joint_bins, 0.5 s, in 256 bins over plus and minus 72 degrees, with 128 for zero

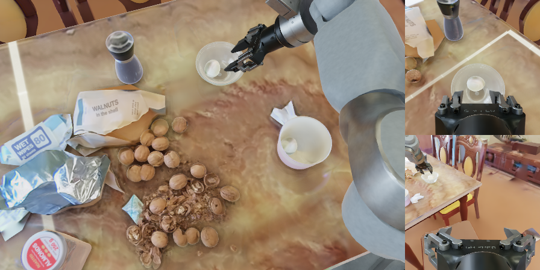R joints -143 47 112 121 53 -32 -50, 300 -462 294, 74 31 -60, 39 -92 1, 102. L joints -12 -80 73 -53 -144 1 -68, 725 88 84, 50 29 -82, 50 -87 0, 54. Camera 421 448 757, 28 -25 -93, -65 -76 1

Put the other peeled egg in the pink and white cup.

128 128 128 128 128 128 128 255 133 123 129 144 130 134 137 137
